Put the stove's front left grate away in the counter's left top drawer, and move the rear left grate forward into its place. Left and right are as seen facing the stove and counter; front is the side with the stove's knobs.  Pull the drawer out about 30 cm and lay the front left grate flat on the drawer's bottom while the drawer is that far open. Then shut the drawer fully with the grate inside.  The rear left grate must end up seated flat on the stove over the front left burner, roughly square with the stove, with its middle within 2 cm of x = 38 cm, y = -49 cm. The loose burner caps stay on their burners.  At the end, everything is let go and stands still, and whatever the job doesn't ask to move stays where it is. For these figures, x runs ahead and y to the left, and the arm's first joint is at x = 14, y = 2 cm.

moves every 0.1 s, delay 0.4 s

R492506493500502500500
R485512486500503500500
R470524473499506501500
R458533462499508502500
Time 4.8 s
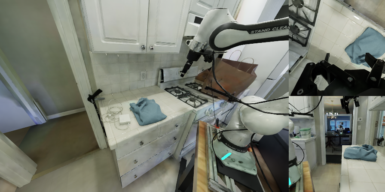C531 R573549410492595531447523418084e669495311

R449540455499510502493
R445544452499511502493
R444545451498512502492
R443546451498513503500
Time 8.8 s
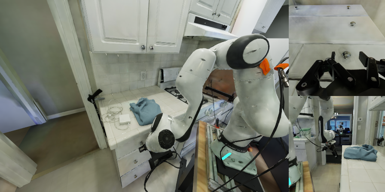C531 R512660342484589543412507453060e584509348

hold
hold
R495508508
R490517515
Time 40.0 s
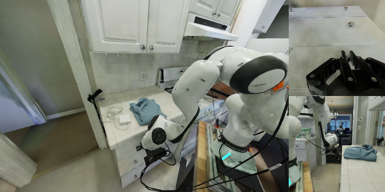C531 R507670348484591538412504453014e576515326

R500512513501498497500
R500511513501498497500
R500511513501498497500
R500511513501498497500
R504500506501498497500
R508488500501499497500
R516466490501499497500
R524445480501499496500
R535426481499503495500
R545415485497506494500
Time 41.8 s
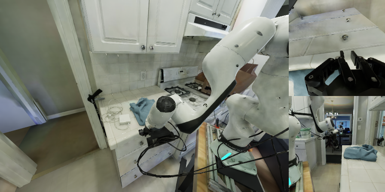C531 R514628346489594532406501467022e609491333

R571488562491519498500
R570499562492518499500
R568506562492517499500
R566509562493517499500e529502495
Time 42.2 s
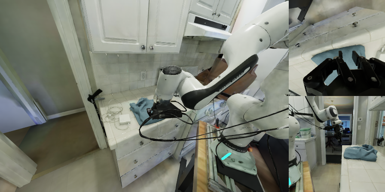C531 R527607362496597525401500486027e633486338

R564509563493517499500e521502493
R561508564494516500500
R558508563493516501500
R556509563493517502500
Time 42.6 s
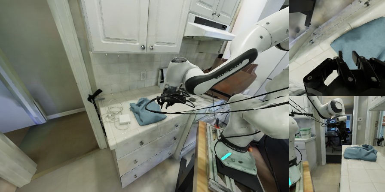C531 R544604384499598519400498508027e646486341

R554508564493517502500
R552507567494517502500
R549507570494517501500
R548509572494517500500
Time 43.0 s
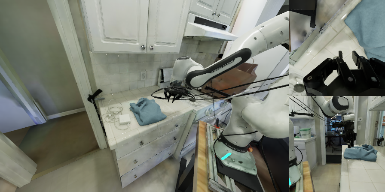C531 R562605407502599515404498528027e651487340

R548510575494517500500
R548511577494517499500
R547512580495517499500
R546513582495517498500
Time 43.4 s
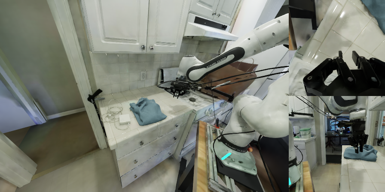C531 R579605427500600510412496547027e652487342

R541516584495517498500
R538519586494516497500
R532524588494513496500
R528528591495510495500e427552577
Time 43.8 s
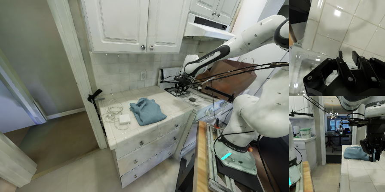C531 R594605449497600505424495565027e642487349

R520534592495508495500e441563583
R514539591495508496500
R508542588494507498500
R504543585495506499500
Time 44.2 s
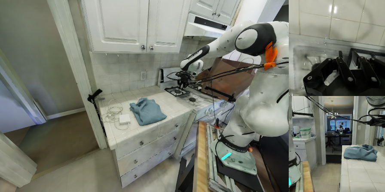C531 R607606474496600504438494578027e623493362

R501541575495505500500
R499538565495505501500
R497534549495504502500
R496529536495503502500
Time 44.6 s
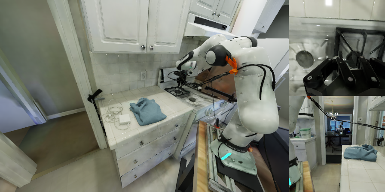C531 R613611500500600504447496585027e611508382

R495525521495502503500
R494521510495501503500
R493519503496500504500
R493518499496500504500
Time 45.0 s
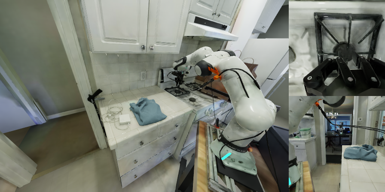C531 R615617518502600504452498588027e610525397

R494518497495500504500
R495518495495500504500
R496519495495500504500
R496519495495500504500
